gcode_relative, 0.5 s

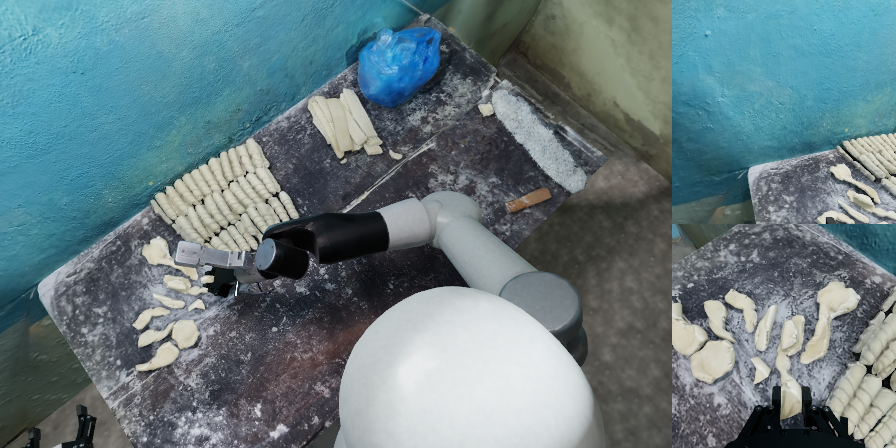R 488 113 100, 50 51 -70, 71 -70 0, 19. L 395 432 249, 93 -25 -28, -26 -97 0, 69. Camera 133 59 1021, 27 -24 -93, -66 -75 0

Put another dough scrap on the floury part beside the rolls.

T1 G91 G1 X4.8 Y130.6 Z-5.3 A2.5 B-2.1 C16.3 S16.9
